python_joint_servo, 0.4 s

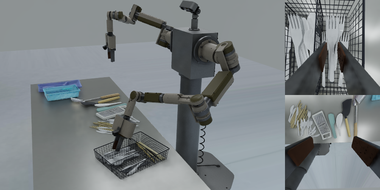R joints 22 36 -106 -72 -104 -124, 426 -388 382, -1 -1 -100, -4 -100 1, 84. L joints 26 61 -90 -41 76 -89, 584 268 49, 40 14 -91, 33 -94 0, 21. Camera 952 1671 878, -33 -88 -34, -94 35 0
right.servo_j([0.392, 0.636, -1.848, -1.255, -1.821, -2.158])
right.gripper.move(0.084)
left.servo_j([0.457, 1.067, -1.565, -0.719, 1.326, -1.552])
left.gripper.move(0.021)

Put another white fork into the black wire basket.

left.servo_j([0.355, 1.043, -1.670, -0.798, 1.381, -1.519])
